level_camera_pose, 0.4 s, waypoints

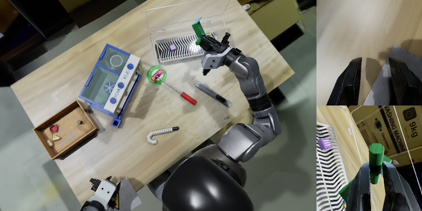R 137 684 324, -70 26 66, 18 -84 51, 13. L -148 805 -132, 30 79 54, 87 0 -49, 31. Camera 835, 0 99 16, 100 0 0
R534671331430526566518416551013 L463701217530579554587500451031

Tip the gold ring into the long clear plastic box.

R537670331426514565532422554000 L463701217530579554587500451032
